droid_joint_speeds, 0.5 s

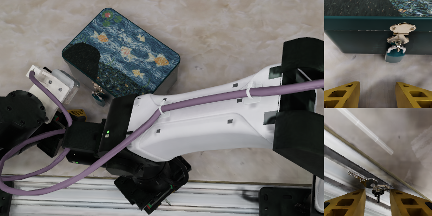R joints 82 105 60 -55 -8 38, 18 -43 13, -15 -15 -98, 69 -73 1, 23. L joints -65 52 6 1 -21 -19, 157 122 35, 62 -43 -66, -57 -82 -1, 35. Camera -104 -49 709, 37 1 -93, 4 -100 0

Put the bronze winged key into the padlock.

[0.00, -0.01, -0.01, 0.02, -0.01, 0.00, 0.85, 0.00, 0.00, 0.00, 0.00, 0.00, 0.00, 0.63]
